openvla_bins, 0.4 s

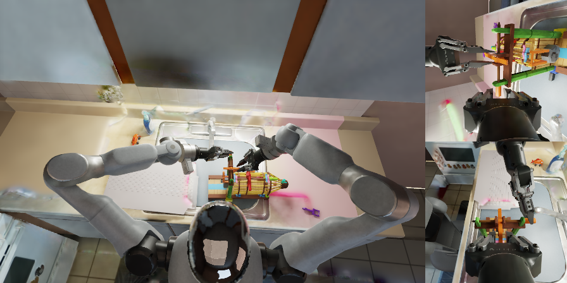R 111 117 1077, -54 43 72, 2 -85 52, 22. L 78 57 1115, 85 5 53, -49 45 74, 25. Camera 1228, 1 -52 -85

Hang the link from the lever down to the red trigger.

131 126 124 128 128 128 67 124 128 126 128 128 128 78
